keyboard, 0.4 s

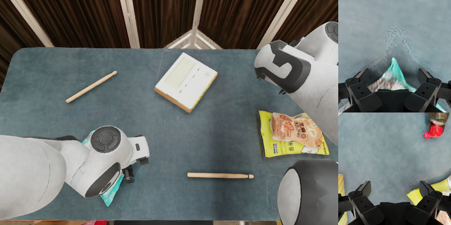R 375 731 404, -4 99 14, 81 11 -57, 85. L -142 848 137, 1 100 -1, 27 -2 -96, 85. Camera 858, 1 93 37, 100 -1 0

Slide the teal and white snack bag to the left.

R> a94 f10 w63 i4 q10 l2 L> a79 s2 e2
